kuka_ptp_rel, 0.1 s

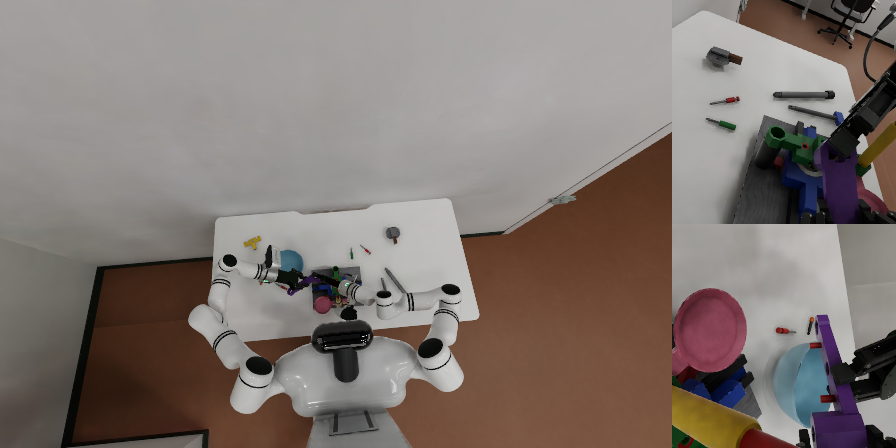R joints 39 95 28 114 7 -43 -227, 313 66 189, 45 65 -61, 23 58 78, 52. L joints -38 -84 121 45 -122 -83 83, 306 130 169, -14 -77 -62, -93 -11 35, 26. Camera 74 11 1396, 36 -2 -93, -10 -100 -1

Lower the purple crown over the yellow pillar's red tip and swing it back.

R: PTP_REL {A1 -0.46, A2 -1.37, A3 0.05, A4 2.00, A5 0.15, A6 -0.53, A7 0.11}
R: GRIP(52.2)
L: GRIP(0.0)
